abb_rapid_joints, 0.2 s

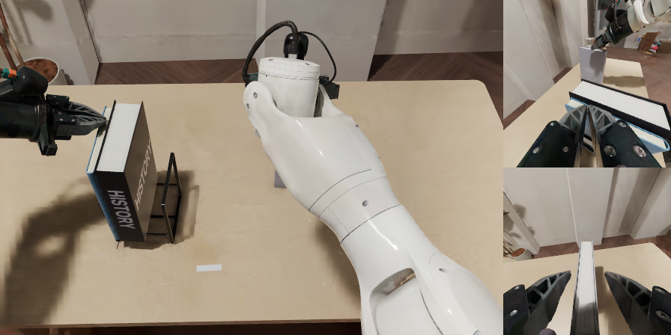R joints -22 -82 36 -52 79 36 -49, 738 -84 247, 80 -6 -60, -8 -100 -1, 59. L joints 30 -47 -47 -51 -30 16 -69, 611 232 249, 42 -76 -50, -88 -47 -2, 0. Camera 90 -61 831, 61 5 -79, 8 -100 0
T_ROB_R: MoveAbsJ [-22.1,-81.6,36.2,-51.6,79.3,35.6,-48.8], vmax, fine, tool0;
T_ROB_R: g_MoveTo 59.5;
T_ROB_L: MoveAbsJ [29.7,-46.9,-47.3,-51.0,-29.5,15.9,-69.4], vmax, fine, tool0;
T_ROB_L: g_MoveTo 0.0;

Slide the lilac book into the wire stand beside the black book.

T_ROB_R: MoveAbsJ [-18.9,-85.8,34.4,-40.2,77.3,33.5,-43.1], vmax, fine, tool0;
T_ROB_R: g_MoveTo 59.8;
T_ROB_L: MoveAbsJ [29.9,-46.9,-47.0,-50.9,-29.3,16.3,-69.2], vmax, fine, tool0;
